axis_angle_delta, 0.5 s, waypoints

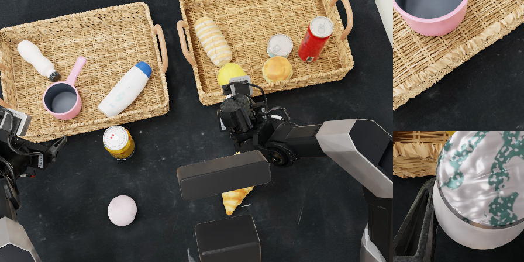R 422 -119 85, 75 -7 -66, -7 -100 3, 49. L 430 310 147, 64 -44 -63, -55 -83 2, 93. Camera 72 59 1142, 28 -7 -96, -23 -97 0

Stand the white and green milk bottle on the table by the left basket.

right position: 0.1 0.2 3.1; rotation: 0.85 -0.53 0.06 1.7; gripper: 0.6
left position: -2.4 0.5 1.9; rotation: 0.47 -0.65 0.59 0.6; gripper: 9.4
